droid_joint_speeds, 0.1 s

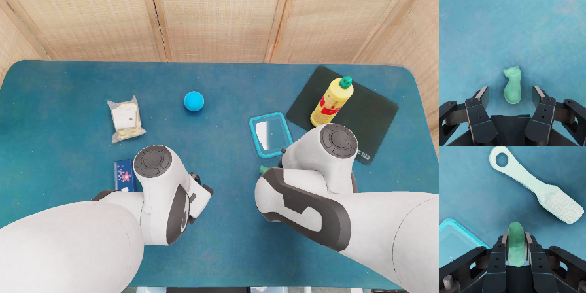R joints -7 19 16 -138 4 161 72, 509 -153 57, 7 12 -99, -92 39 -2, 20. L joints -23 17 2 -146 -24 161 75, 414 95 25, -5 -11 -99, -88 48 -1, 59. Camera 274 8 857, 36 1 -93, 8 -100 2

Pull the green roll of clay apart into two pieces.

[-0.03, 0.03, -0.01, 0.04, 0.00, -0.01, -0.04, 1.00, 0.00, 0.01, -0.01, -0.01, -0.02, 0.02, 0.01, 0.30]
